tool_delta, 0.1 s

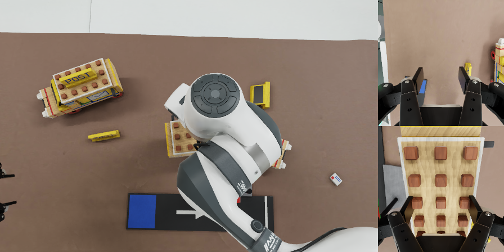R 48 671 80, 1 100 -5, -11 5 99, 78. L -399 586 -59, 1 100 0, -17 0 99, 57. Camera 878, 2 99 15, 100 -2 0

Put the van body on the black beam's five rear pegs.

R439495489495500529461 L500500500500500500501
